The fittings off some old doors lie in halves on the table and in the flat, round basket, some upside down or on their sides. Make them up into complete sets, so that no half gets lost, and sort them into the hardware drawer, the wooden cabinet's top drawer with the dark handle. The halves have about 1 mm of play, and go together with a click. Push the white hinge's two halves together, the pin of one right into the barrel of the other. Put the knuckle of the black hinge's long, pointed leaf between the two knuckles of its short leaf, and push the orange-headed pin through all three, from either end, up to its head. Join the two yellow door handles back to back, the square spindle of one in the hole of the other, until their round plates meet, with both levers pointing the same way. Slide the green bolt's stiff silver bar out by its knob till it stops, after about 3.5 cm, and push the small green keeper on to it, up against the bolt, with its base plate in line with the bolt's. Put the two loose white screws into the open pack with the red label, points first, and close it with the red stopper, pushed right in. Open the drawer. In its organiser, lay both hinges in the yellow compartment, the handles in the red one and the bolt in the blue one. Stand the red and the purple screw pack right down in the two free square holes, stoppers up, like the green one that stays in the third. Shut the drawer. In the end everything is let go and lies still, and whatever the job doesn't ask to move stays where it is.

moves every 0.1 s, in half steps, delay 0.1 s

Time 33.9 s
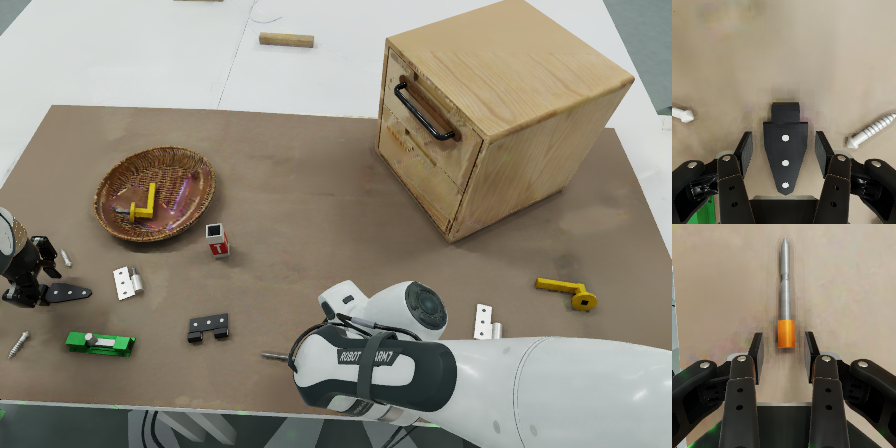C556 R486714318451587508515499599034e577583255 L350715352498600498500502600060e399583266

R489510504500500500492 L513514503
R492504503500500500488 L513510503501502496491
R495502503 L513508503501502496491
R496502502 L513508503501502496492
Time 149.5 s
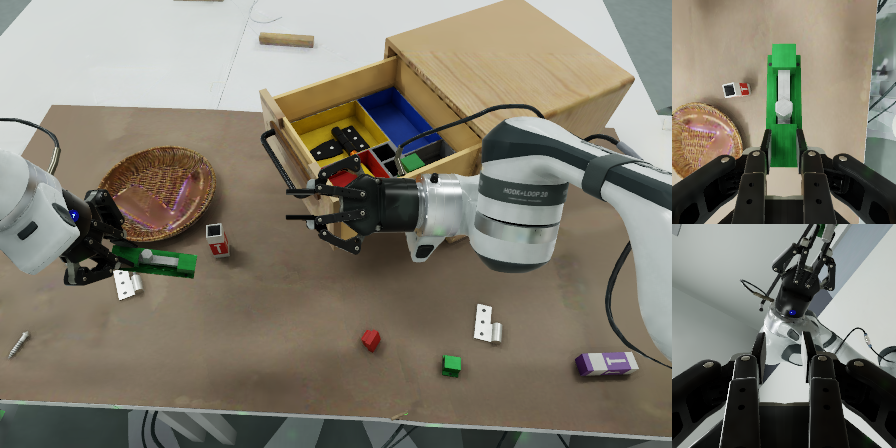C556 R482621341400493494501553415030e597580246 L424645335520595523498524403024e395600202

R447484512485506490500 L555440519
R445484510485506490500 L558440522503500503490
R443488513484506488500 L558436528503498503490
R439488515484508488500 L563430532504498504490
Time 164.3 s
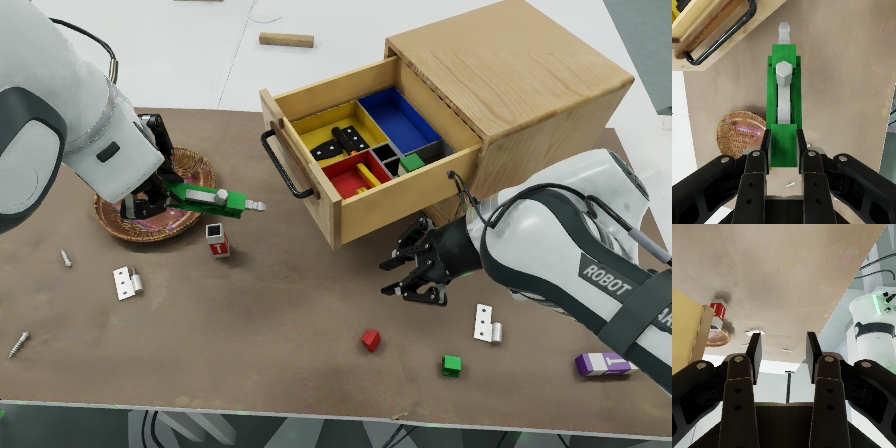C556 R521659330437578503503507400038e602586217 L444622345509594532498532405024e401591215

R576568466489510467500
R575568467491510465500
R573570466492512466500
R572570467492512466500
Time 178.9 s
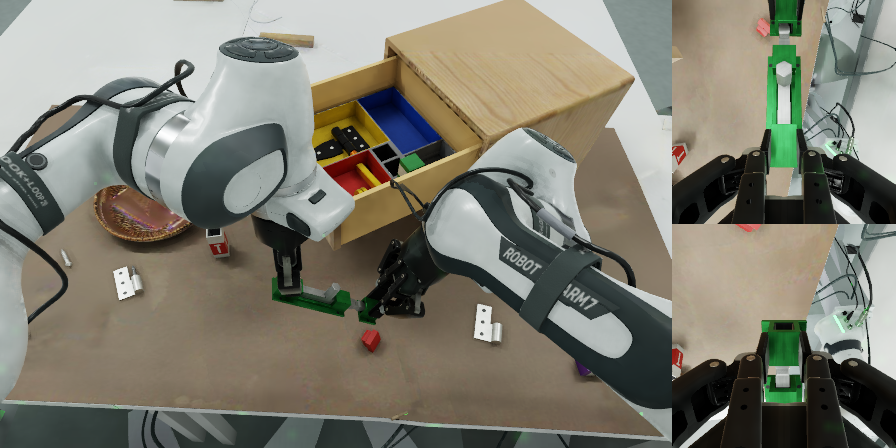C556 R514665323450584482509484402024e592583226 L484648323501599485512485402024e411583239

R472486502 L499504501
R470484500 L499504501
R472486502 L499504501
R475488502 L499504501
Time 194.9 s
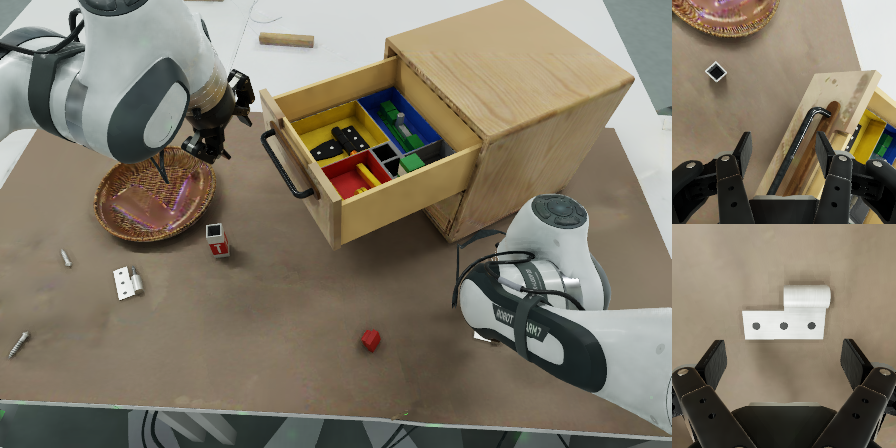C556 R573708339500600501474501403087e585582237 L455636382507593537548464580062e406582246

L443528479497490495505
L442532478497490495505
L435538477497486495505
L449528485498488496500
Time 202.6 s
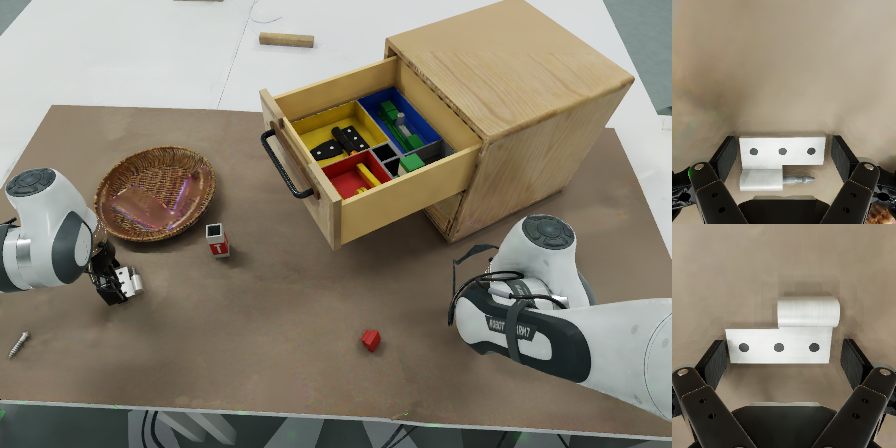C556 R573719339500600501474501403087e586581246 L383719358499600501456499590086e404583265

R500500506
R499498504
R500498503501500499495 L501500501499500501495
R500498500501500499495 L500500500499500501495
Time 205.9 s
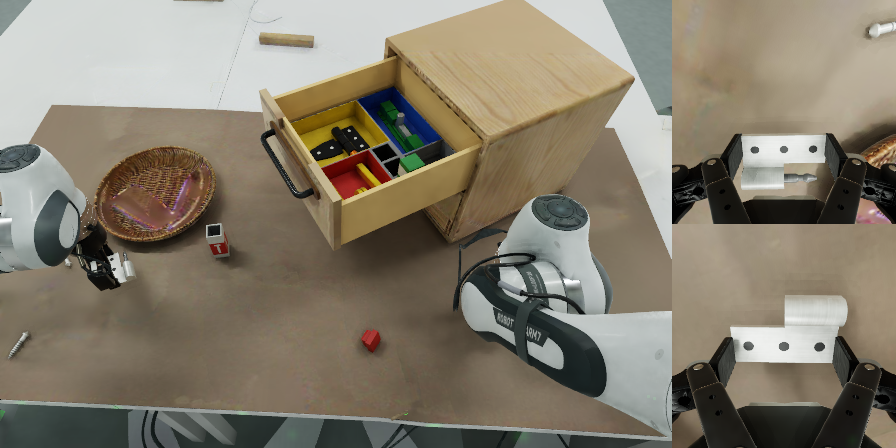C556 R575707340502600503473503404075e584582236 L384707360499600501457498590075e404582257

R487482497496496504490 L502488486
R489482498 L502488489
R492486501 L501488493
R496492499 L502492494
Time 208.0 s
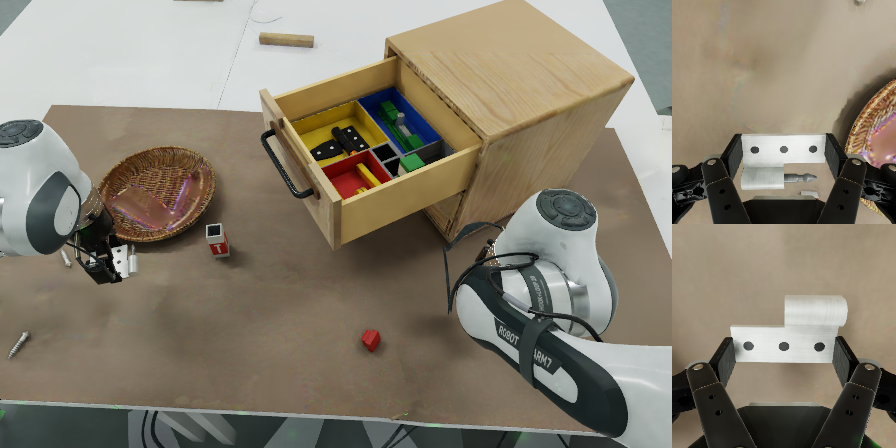C556 R565695339497599511502511401075e587584223 L395690356498600500477500597075e405582244

R473460497525464498490 L575438494497536495490
R474464499523468499490 L572444494497534495490
R473462497524468497490 L578442494495534493490
R472462499527466497490 L585442495497536492490
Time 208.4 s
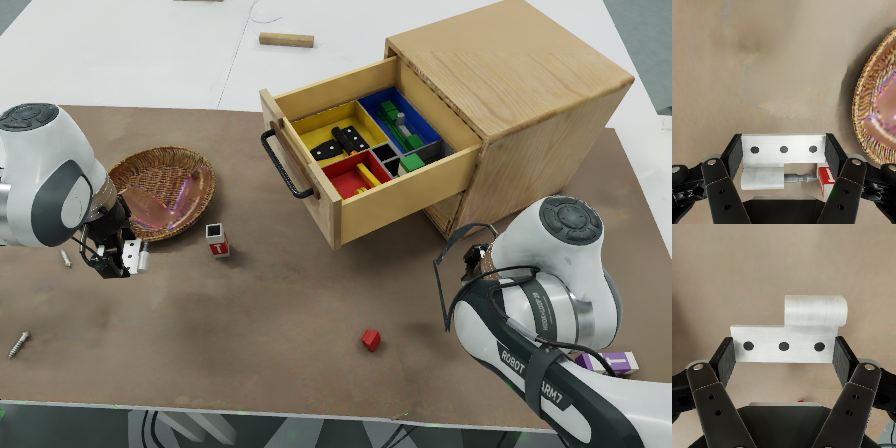C556 R560689338495598519519520404075e589587216 L404682354497600500491500600075e405583239

R473464500524468497490 L581446497495532490490
R472464499525468496490 L586444496495534490490
R472460499525466496490 L590444495495536490490
R474464499525470496490 L586448496495534490490
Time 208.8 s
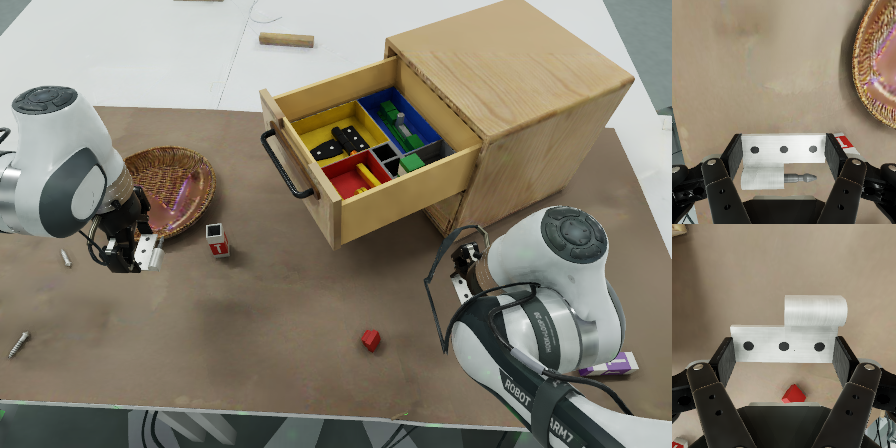C556 R555684338492596527536528411075e592589210 L414675353497600499506501600075e405583236

R474462499527468494490 L590446495495534490490
R473460500526466491490 L592446493494536489490
R476464500525470493490 L588450495494534489490
R476460503526468491490 L590448495494536489490
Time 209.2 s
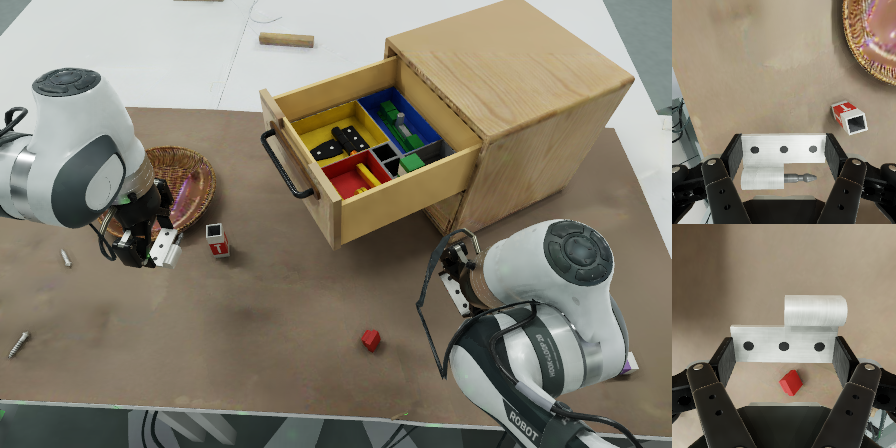C556 R550678337489593535550535421075e596592204 L425668351497600499520502598075e405584235

R476460503529468488490e515524462 L595446496494536489490
R480462504526470488490e514522467 L589450496494534489490
R479460503528470487490 L592450496494536489490
R476458503529468486490 L596450497494538489490
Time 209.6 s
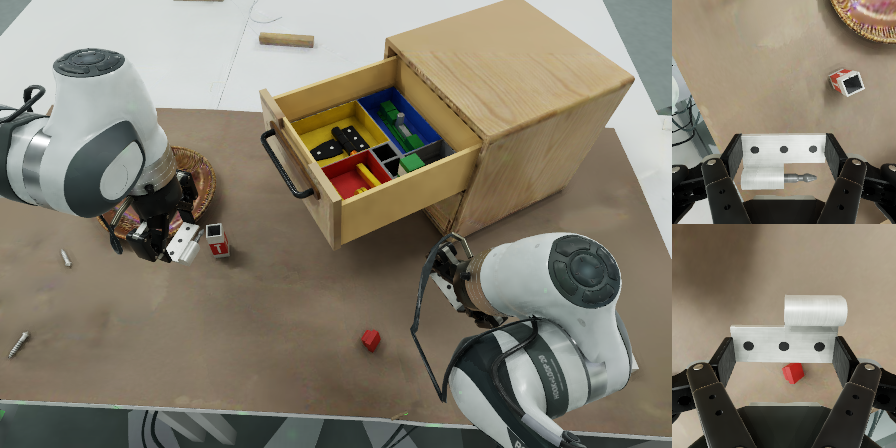C556 R545672336486590542563541434075e599595200 L435661350498600499534502594075e404584235

R476462503527472484490 L591456497492534491490
R476460503529472483490 L595454499492536491490
R475458502530470481490 L599454500491536489490
R478462504529472483490 L594460503491534489490
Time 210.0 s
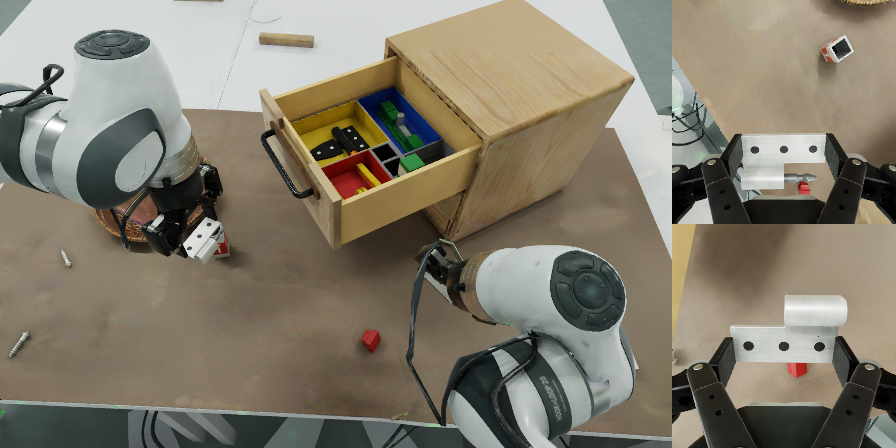C556 R541666336484586549574543449075e601597197 L446654348499600499547502588075e405583236

R476458503530472481490 L598458504490536491490
R476456503532470483490 L601458504490538491490
R478460504529472483490 L597462505490536491490
R476458503530472481490 L601460504490536491490
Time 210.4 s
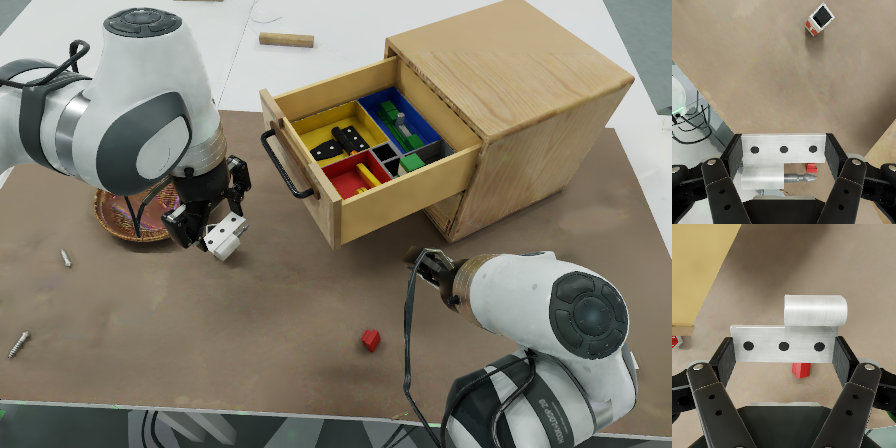C556 R536659335482581556584543465075e604599195 L457648347499600498559502580075e406583239

R475456504531472480490 L604460504490538491490
R476458503530474481490 L598462504490536491490
R475454504531474480490 L602462502490538491490
R473450503533474478490 L606460503490538491490
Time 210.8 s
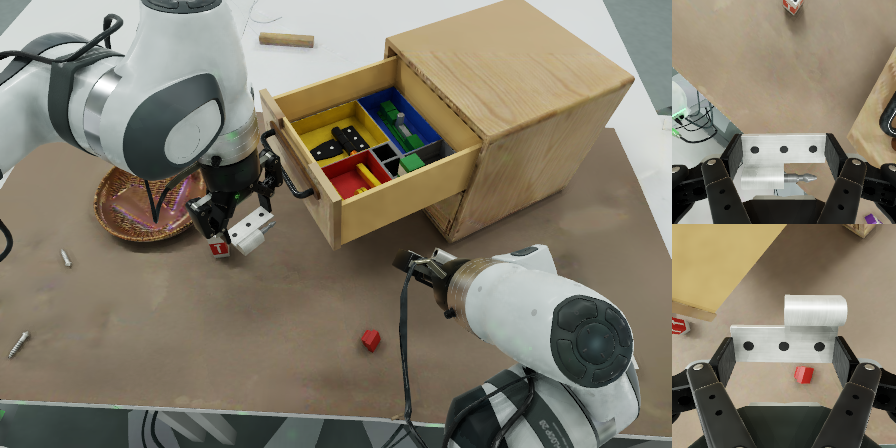C556 R533653335480576562590539482075e606601193 L468642345500600498570502571075e408582244

R475454504530476478490 L601464504490536491490
R473450503531474477490 L604464504490536491490
R472446505531474477490 L608466505490538491490
R471448506530476478490 L601468504488536492490
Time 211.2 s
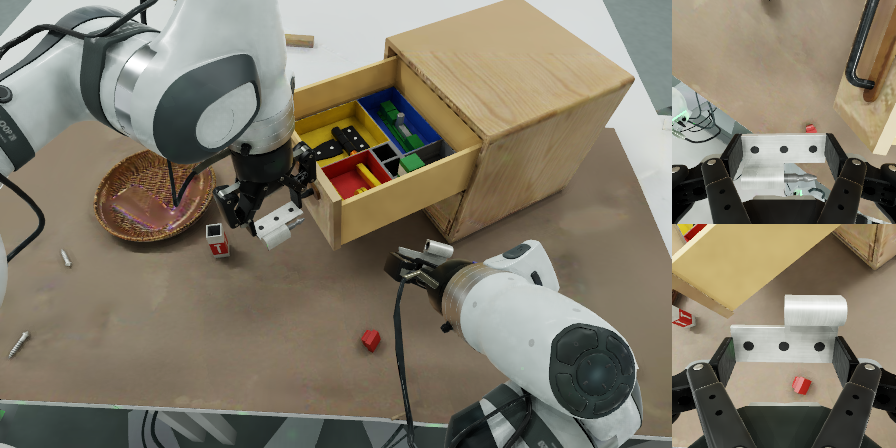C556 R530647334479569569595531498075e607603192 L480636345501600498580501560075e411582249

R469444508531476477490 L605470505488538492490
R471444509530476476490 L607472506487538491490
R471446509530476476490 L605474508488536492490
R474450512528478477490 L598480510488534492490
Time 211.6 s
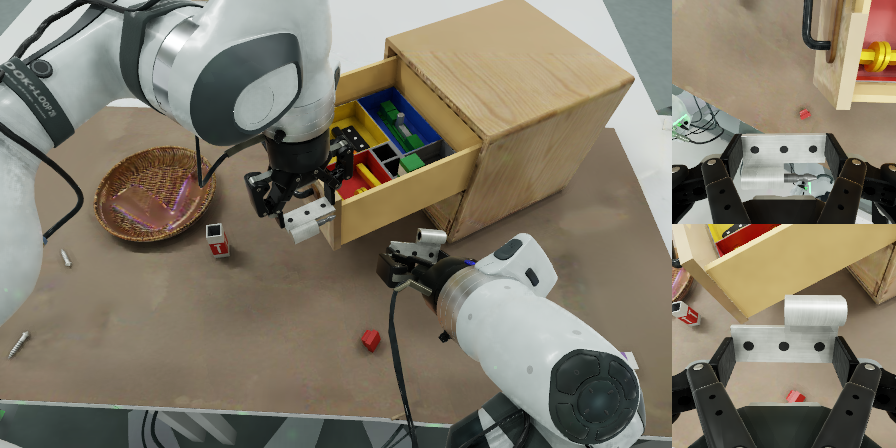C556 R527640335478563574597521512075e608604191 L492631344501600496588501548075e415582255

R475458516526482480490 L587488510488530492490
R478464515524484482490 L576492511490526494490
R480470517520486483490 L566496510490524494490
R483472517519488485490 L557498511490520494490
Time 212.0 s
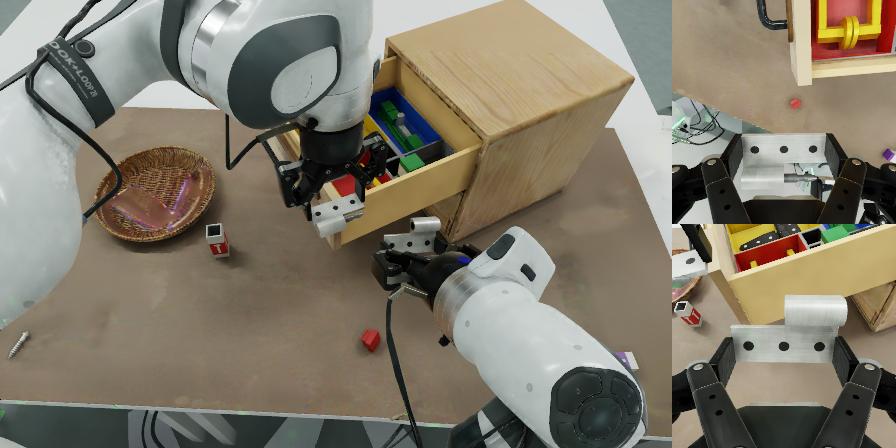C556 R525635335476558578597512521075e608604191 L500629344502600495592500539075e418583261

R484476518516490488490 L552498508491518495490
R487480518514494491490 L542500507491516495490
R486484522514494491490 L539502508491516495490
R485486526515494489490 L537506506493516496490
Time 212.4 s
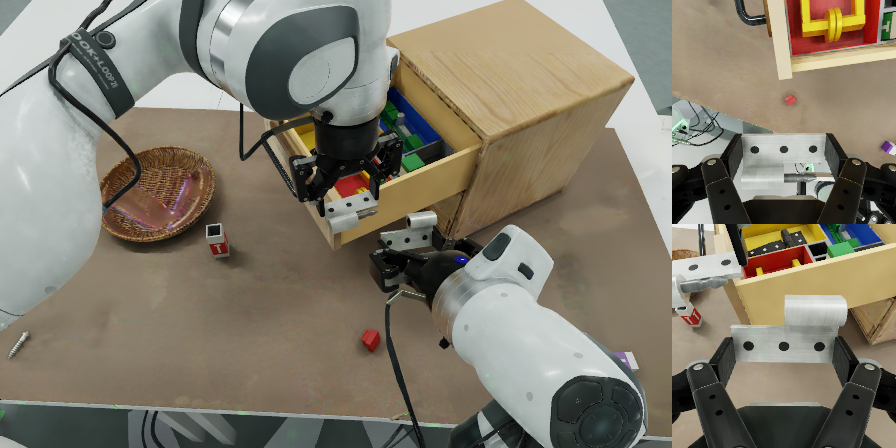C556 R524634336475556579597507525075e607604191 L504628345503600494594499535075e421584264

R483488531516492488490 L540506506493516496490
R483492531516492488490 L540508506493516496490
R483496528512494489490 L536508508493514496490
R486498522511496491490 L529508507493512496490
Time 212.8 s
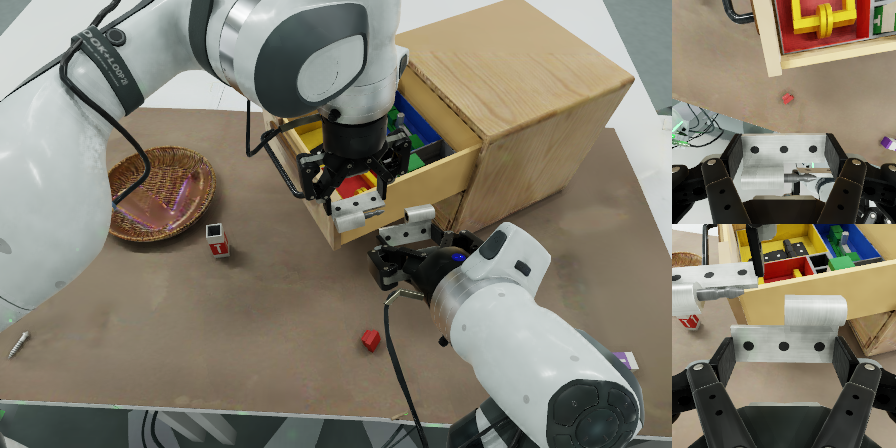C556 R523633337475553581596503527075e606603191 L507628345504600494595499532075e422584266

R487498518508496494490 L523508507493510496490
R488496516508496494490 L522508506493510499490
R488494516507498495490 L522506506494510498490
R490498515505498497490 L522508506494510498490
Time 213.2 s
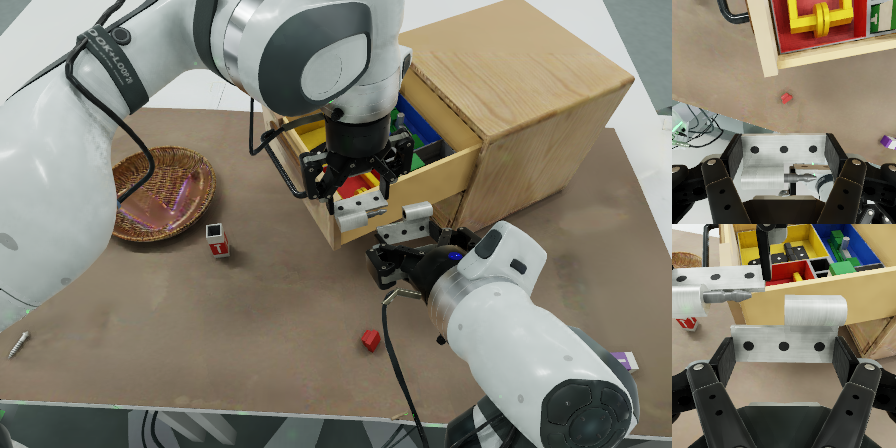C556 R523632338475552582596500529075e604602192 L507628345503600494595499531075e422585267

R491498510 L520508504494508498490
R495498506 L514506502494506498490
R496496502 L507502501
R499496499
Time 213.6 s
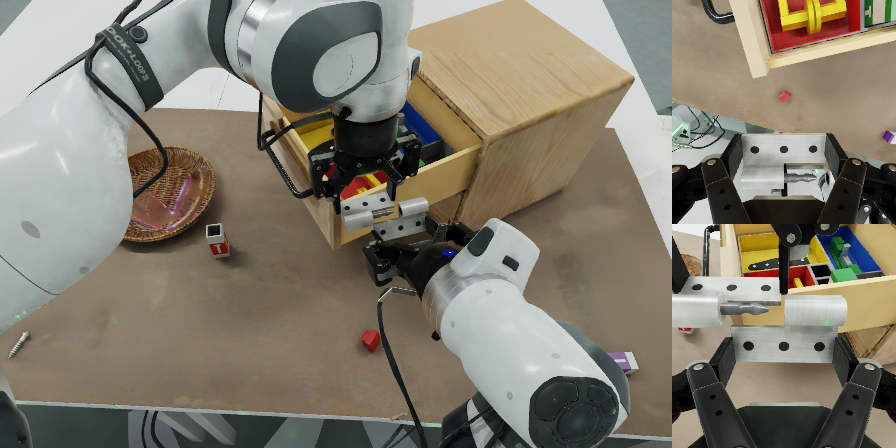C556 R522633340475551583596499529075e602601193 L510630346504600491596499528075e424585269

L499496499
L498496496
L498498496
L498500496
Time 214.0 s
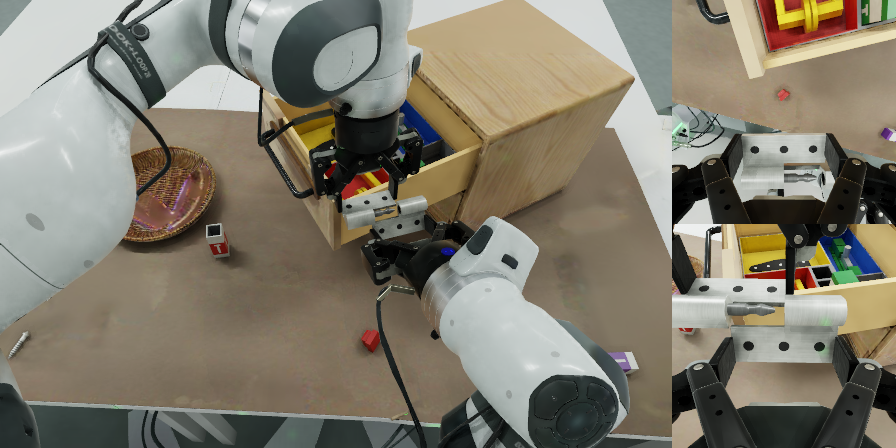C556 R522632340475551583596499529075e602601193 L510629346505599491596498527075e424586270

L497500497
L497500497
L497500497
L497500497
L497500497
L499500499
L501500499500498503490
L507502498
L511500499
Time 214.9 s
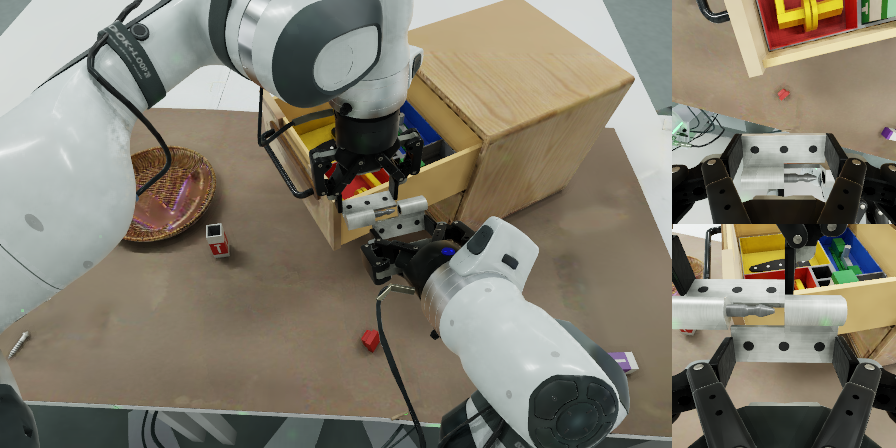C556 R522632340475551583596499529075e602601193 L510629345504599490596499527075e424586270

L516500503
L519500509
L522500511
L526502515
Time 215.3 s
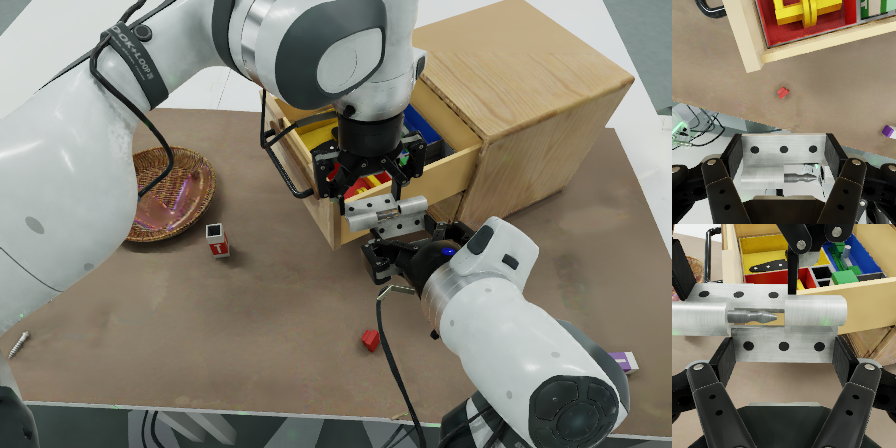C556 R522632340475550583596499529075e602601193 L511629345504599490596498527075e425586270

R501504499 L531502517
R501504499 L534502519
R500504497 L529502518
R497502497 L534502519
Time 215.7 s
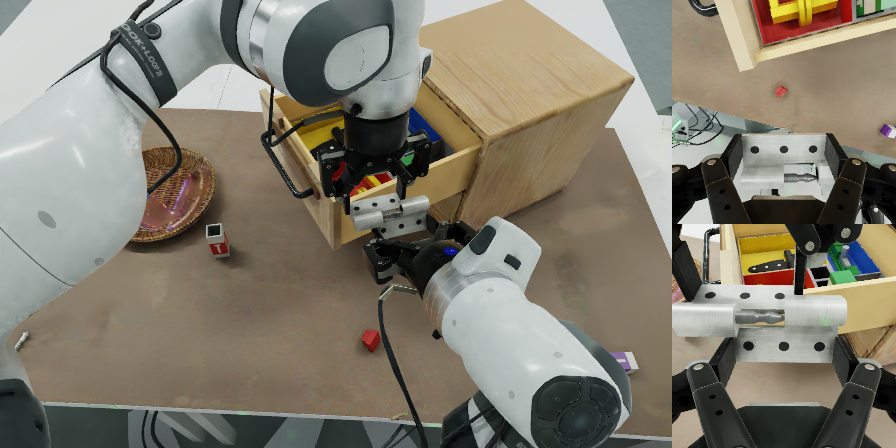C556 R523632340476550583596499529075e603601192 L513629345504599489596499527075e426586272

R494502498 L535500521503496503490
R493500496 L537500522503494503490
R490500496 L541500523504494501490
R490500496 L547500526506494500490
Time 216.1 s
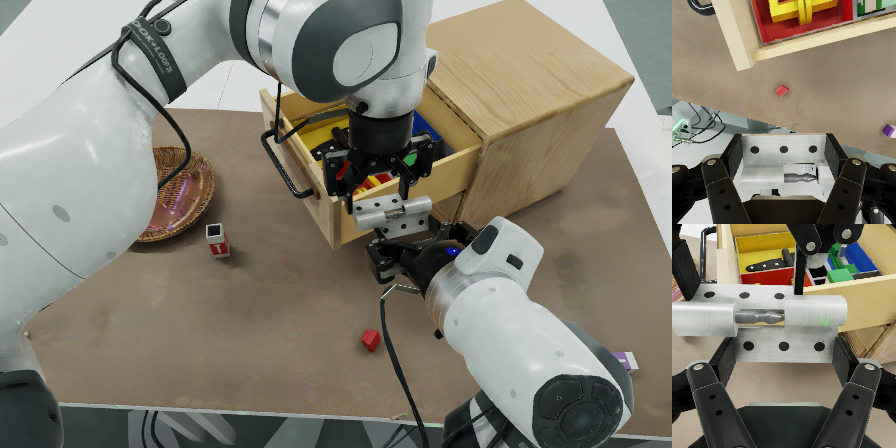C556 R523632340476551583596499528075e603601192 L513629345502599488596501527075e427587274

R490500496 L547500526505496497490
R490498496 L547500526505496497490
R488498495 L545498524505494497490
R486498495 L544498523507494495490
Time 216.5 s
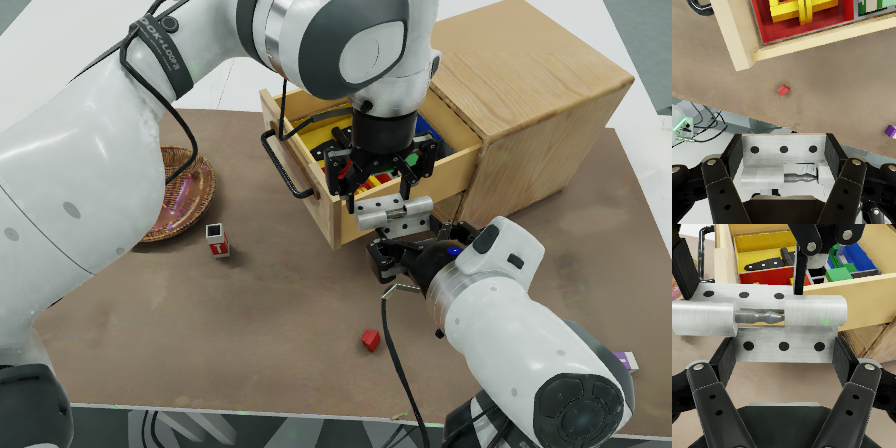C556 R524632340476551583596500528075e603601192 L514629345501599487596502526075e428588275

R486498495 L544498523507494495490
R486498495 L544500523507494495490
R486498495 L544500523507494495490
R486498495 L544500523507494495490
R486498495 L544500523507494495490
R486498495 L544500523507494495490
R486498495 L544500523507494495490
R486498495 L544500523507496495490
R486498495 L544500523507496495490
R486498495 L544500523507496495490
R486498495 L544500523507496495490
R486498495 L500500500500500500490
R486498495
R486498495
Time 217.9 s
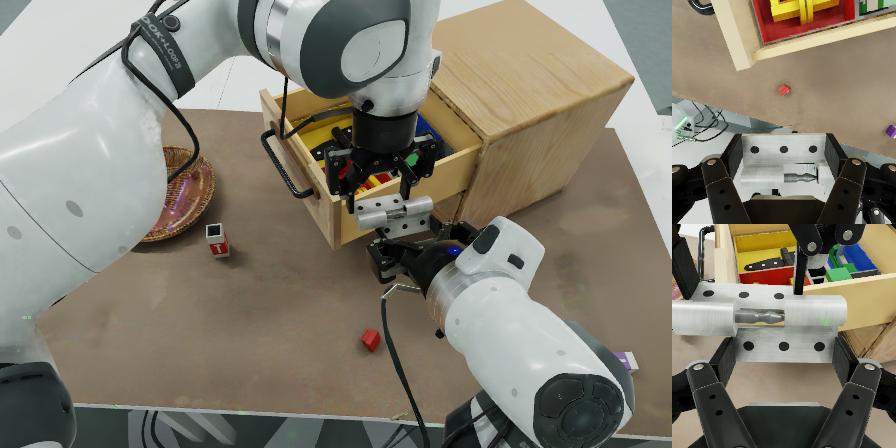C556 R523632340476551583596499528075e603602192 L513629345500599487596504527075e429588275

R490498499 L506500505
R496498502 L510500506
R496498502 L510500506
R496498502 L510500506
R496498502 L510500506
